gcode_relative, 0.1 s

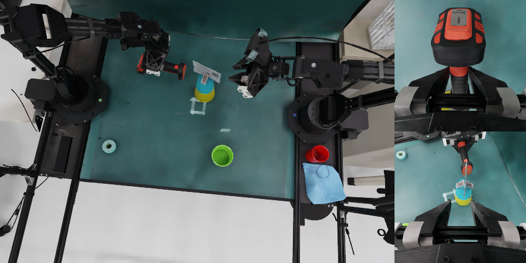R 44 -105 263, 21 71 -67, 95 -31 -3, 35. L 135 156 105, 2 7 -100, 99 -13 1, 32. Camera -312 -18 949, 23 1 -97, 9 -100 1

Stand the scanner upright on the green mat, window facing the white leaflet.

T1 G91 G1 X0.0 Y0.0 Z0.0 A0.0 B0.0 C0.0 S35.6
T2 G91 G1 X-6.7 Y-0.5 Z2.4 A1.2 B-1.5 C-3.5 S0.0
